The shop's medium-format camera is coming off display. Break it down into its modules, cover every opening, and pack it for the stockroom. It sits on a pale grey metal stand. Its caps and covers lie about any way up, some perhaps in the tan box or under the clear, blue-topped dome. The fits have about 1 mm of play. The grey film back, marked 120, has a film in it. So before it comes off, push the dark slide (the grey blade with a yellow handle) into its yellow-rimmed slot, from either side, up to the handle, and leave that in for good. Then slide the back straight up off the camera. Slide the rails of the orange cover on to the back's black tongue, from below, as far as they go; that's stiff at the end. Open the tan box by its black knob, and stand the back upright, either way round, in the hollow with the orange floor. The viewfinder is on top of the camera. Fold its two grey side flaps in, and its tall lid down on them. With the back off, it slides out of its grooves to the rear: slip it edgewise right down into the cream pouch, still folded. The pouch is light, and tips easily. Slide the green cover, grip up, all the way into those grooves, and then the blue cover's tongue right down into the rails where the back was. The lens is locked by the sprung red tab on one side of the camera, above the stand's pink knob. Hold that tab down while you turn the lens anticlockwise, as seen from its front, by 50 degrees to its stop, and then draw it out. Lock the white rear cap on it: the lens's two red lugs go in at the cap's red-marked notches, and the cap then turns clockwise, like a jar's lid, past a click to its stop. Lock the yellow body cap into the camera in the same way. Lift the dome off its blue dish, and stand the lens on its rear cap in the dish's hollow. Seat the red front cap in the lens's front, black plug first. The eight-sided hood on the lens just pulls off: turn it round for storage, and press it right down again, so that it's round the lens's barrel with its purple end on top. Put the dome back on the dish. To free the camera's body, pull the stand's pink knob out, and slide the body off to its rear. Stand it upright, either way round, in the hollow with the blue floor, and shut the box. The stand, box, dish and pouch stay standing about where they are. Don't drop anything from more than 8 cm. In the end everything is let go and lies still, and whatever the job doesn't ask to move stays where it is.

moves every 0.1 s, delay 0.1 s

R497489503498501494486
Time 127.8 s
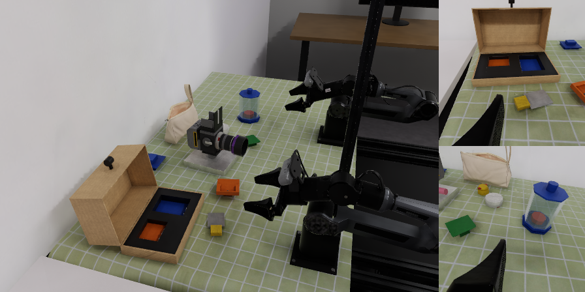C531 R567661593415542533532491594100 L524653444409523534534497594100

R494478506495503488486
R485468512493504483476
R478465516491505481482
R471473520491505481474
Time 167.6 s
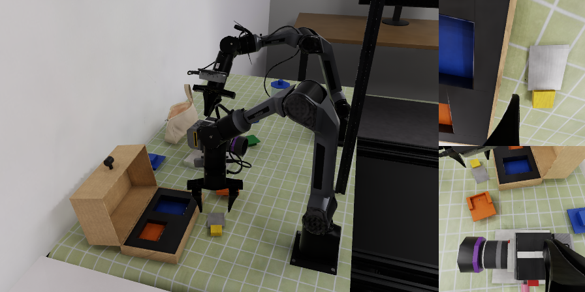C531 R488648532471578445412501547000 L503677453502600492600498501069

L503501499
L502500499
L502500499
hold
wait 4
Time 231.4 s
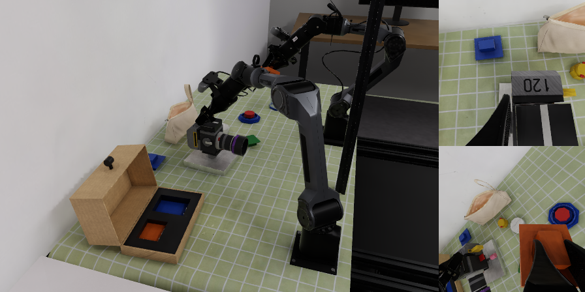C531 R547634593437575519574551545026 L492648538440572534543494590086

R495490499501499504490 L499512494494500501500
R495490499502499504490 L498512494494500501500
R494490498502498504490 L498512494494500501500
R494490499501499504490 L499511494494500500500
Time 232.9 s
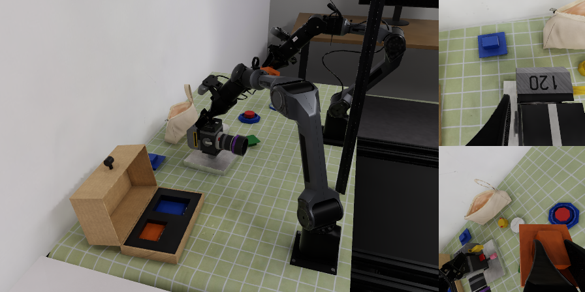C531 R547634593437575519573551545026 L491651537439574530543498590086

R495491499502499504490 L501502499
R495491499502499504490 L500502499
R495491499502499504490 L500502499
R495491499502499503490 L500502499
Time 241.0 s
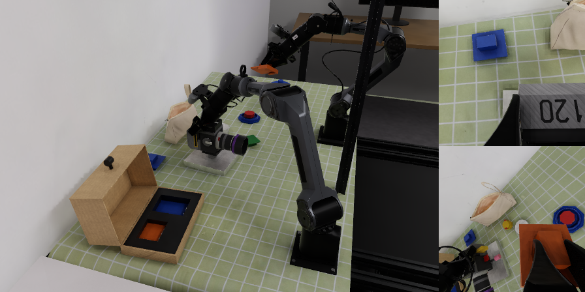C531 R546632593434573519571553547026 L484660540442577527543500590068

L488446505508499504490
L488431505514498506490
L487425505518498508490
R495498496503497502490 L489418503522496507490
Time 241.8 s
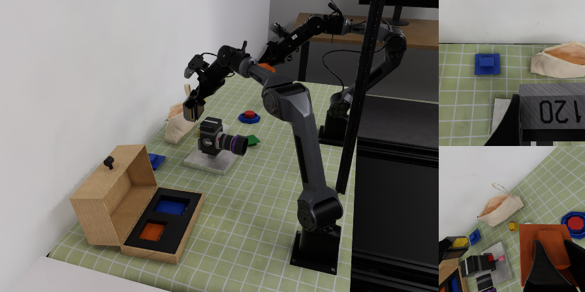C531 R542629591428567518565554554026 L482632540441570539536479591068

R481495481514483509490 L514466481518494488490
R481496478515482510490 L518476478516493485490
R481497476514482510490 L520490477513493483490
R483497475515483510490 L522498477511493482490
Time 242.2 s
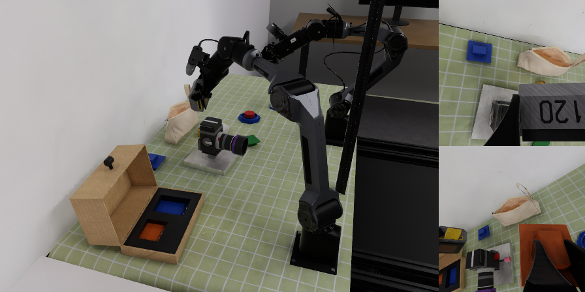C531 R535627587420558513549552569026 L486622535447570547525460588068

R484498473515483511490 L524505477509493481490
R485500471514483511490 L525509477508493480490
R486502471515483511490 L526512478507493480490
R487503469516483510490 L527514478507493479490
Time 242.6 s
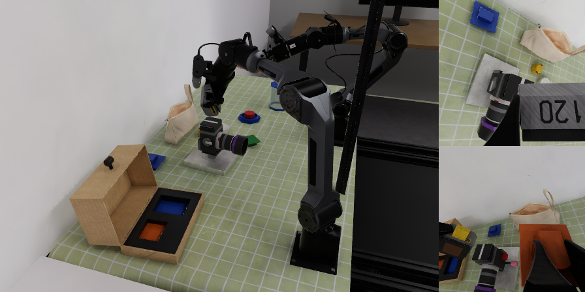C531 R528624579410544504525544586026 L494624526461577550503446584068

R489505467515483510490 L528515479506492479490
R491507466515483510490 L528516479506492479490
R493509465516483510490 L529517480505491480490
R495510463516484511490 L529518480505491480490
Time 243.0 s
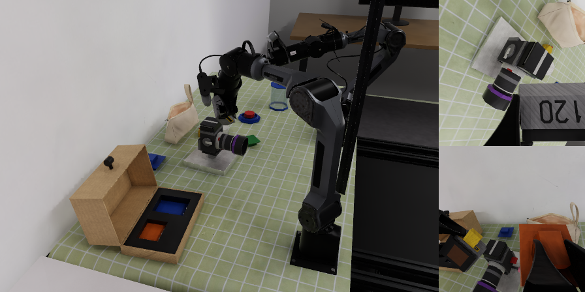C531 R524623570406532494506533594026 L502629519474582552483443581068

R497512462516484511490 L529518480504491480490
R500512462516484512490 L529518481504491480490
R503514462514485512490 L530518481504490480490
R506515461515485512490 L531518482504490479490
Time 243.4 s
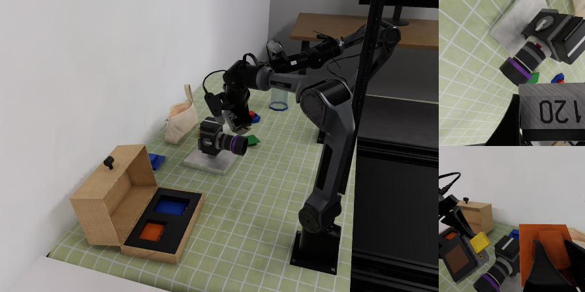C531 R521624558404522481484515598026 L511636512488584553460447575068

R509517460516485512490 L520511488503493486490
R511519461516485512490 L509504495502497494490
R514521462514485512490 L502499499
R517523462514485511490
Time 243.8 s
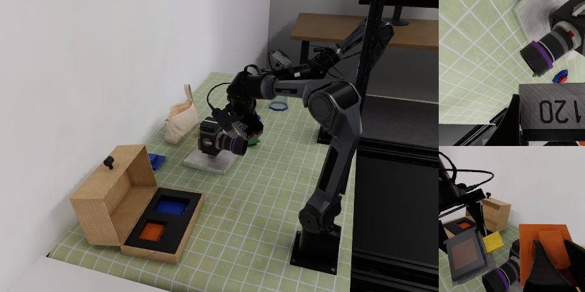C531 R523627543407512466465494593026 L518641507498584554444454569068

R513518473511489508490
R515519475511490507490
R516521475511490507490
R517523475511490506490
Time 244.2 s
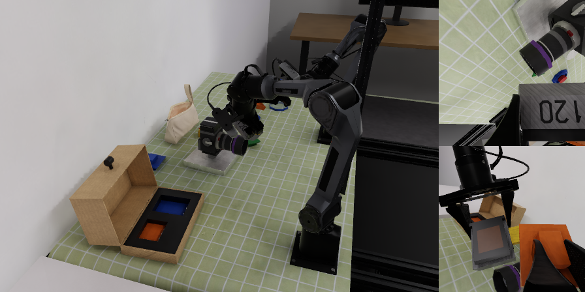C531 R526631533411507455455478586026 L518641507498584554444454569068

R515522480509492505490
R513520485507494503490
R511518489506495502490
R510516492505496501490
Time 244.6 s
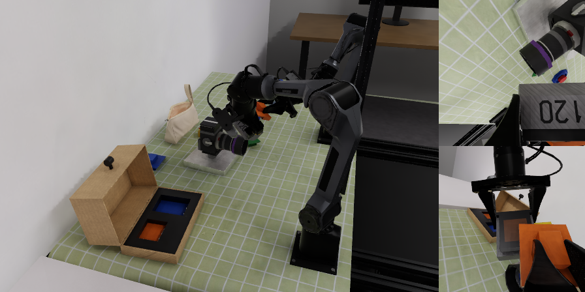C531 R530635527415505448449468580026 L518641507498584554444454569068

R508515494504497501490
R508514494504497501490
R507513495504497500490
R507513495504497500490
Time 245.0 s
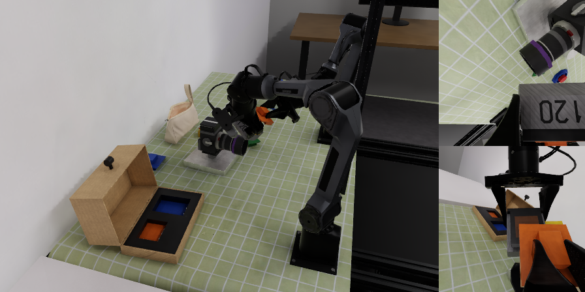C531 R532638524417505444447463576026 L518641507498584554445454569068

R507513495504497499490
R507512496503498499490
R505510498503498499490
R504509500
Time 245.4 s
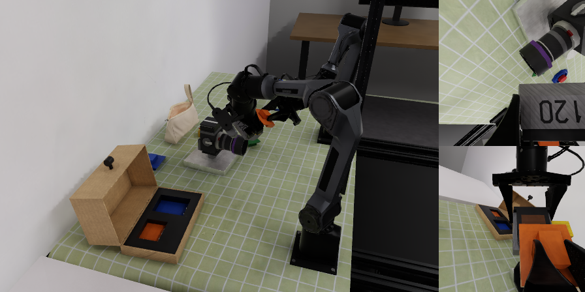C531 R533639522418505443446460574026 L518641507498584554445454569068

R503508500
R503508500
R503508501
R503508501
R503508501
R503508501
R503508501
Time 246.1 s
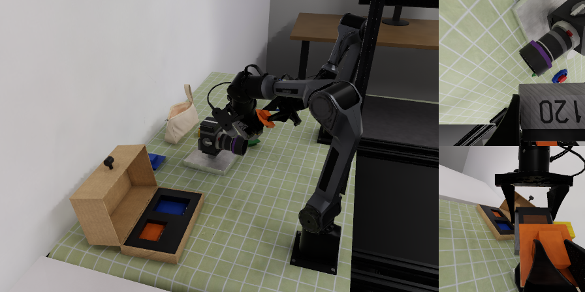C531 R533640522419505442445460573026 L518641507498584555445454569068

R502507501
R502506501
R502505501
R502505501
R501505501
R502505501
R502505501
R501505501
R501505501
R501505501
R502504501
R501504501
R501504501
R501504501
R501504501
R501504501
R499505499500500499490
R496505498499500500490
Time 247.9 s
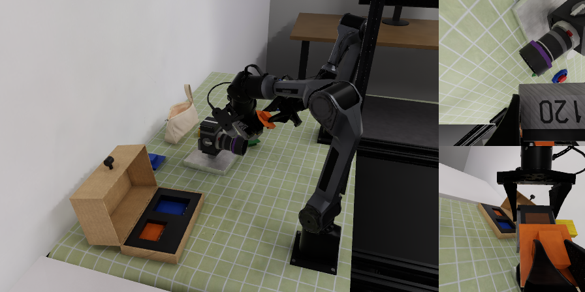C531 R534641522419506442445459573026 L518641507498584555445454569068

R494505497498499501490
R495502497
R495498495
R494495494
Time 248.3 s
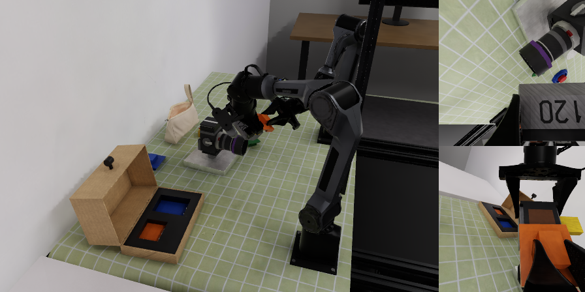C531 R532643521419506441444459572026 L518641507498584555445454569068

R494495494
R496497496
R497499498
R498500498
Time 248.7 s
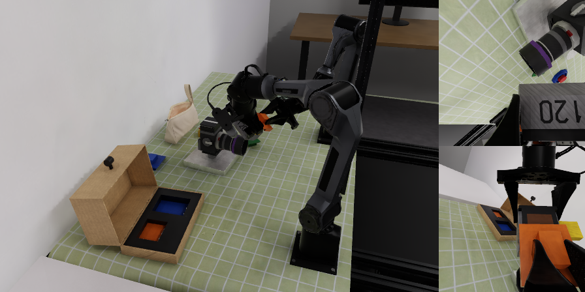C531 R531641520419504441445459572026 L518641507498584555445454569068

R499500498
R499500498
R499500498
R498500498
R498500498
R499500498
R499500498
R499500498
R499500498
R499500498
R499500498
R499500498
R499500498
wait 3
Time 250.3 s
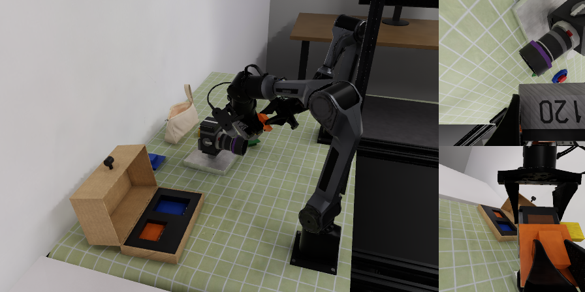C531 R531641519419505441444459572026 L518641507498584555445454569068

hold
hold
R498500499
R497499498499500501490
R497498497
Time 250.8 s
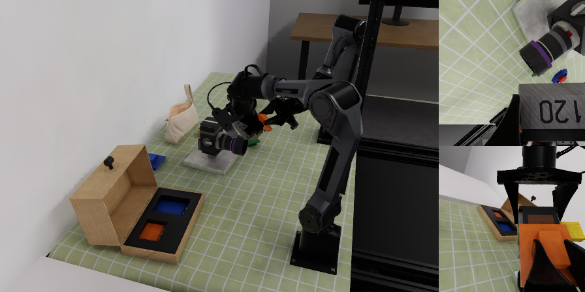C531 R531641519419505441444460573026 L518641507498584555445454569068

R497497497
R497497497
R497497496
R497497496
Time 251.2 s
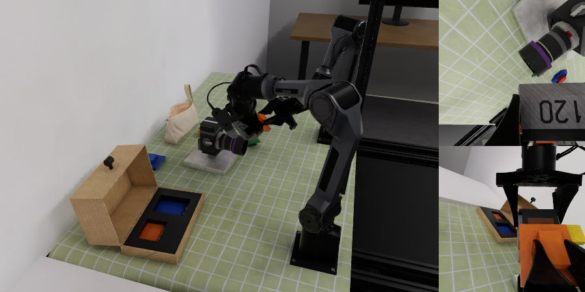C531 R530641518419504441445460573026 L517641507498584555444454569068

R497497496
R497496495
R496495494
R500500500500500500490
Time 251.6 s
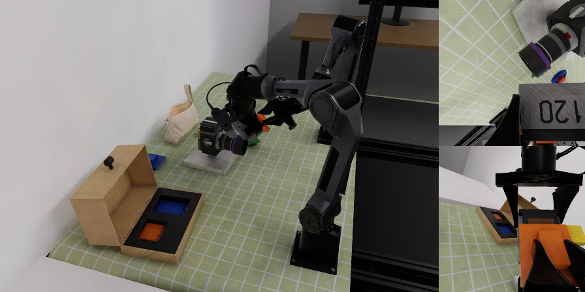C531 R529641517419504441445460573026 L517641506497584555445453569068

R500500500 L502501501
L503500501
L503500501
R503501503 L503500502
R505503506 L503501502
R507504508 L503501501
R506504507 L502501501
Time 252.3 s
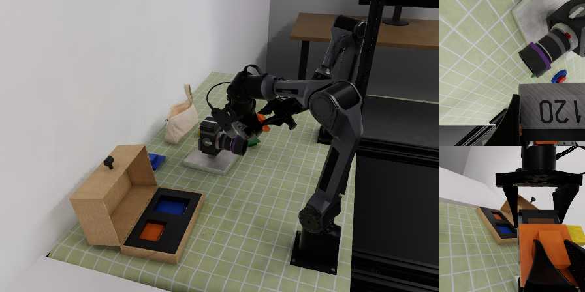C531 R529641517419504441445461573026 L517641506497584555445453569068

R506504507
R506504508
R507504509
R508504510500499501490
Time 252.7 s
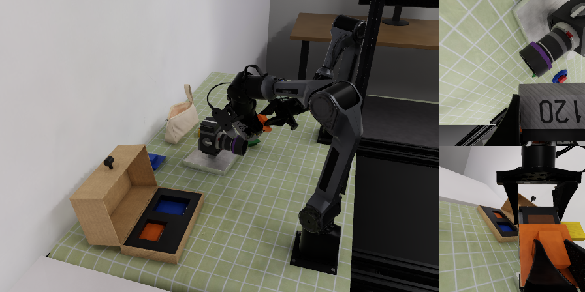C531 R531642519419504441444461573026 L517641506498584554445454569068

R506503508
R504502506
R503500504
R503500503
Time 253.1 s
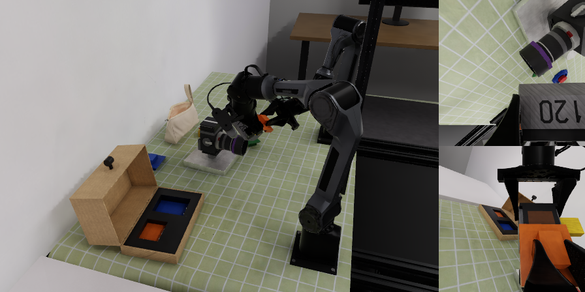C531 R532643520420504440444461573026 L517641506498584554445454569068

R503500503
R503500503
R503500503
R503500503
R502500503
R501499502
